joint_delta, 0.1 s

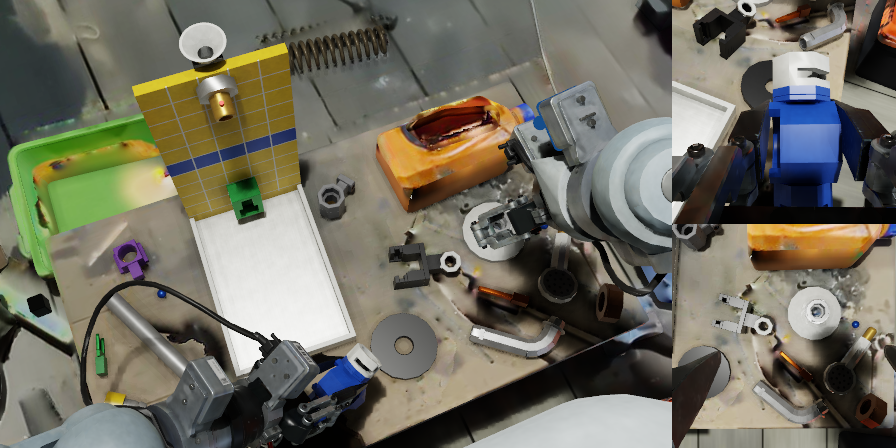R joints -33 3 -5 141 145 -37 73, 333 -280 207, 35 -2 -94, 4 -100 4, 101. L joints -16 -34 93 -127 -69 9 -2, 257 -52 122, 9 -79 -61, -95 -26 20, 38. Camera 100 30 984, 35 -15 -92, -39 -92 0

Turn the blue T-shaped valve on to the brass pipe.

L500523476534430459563462
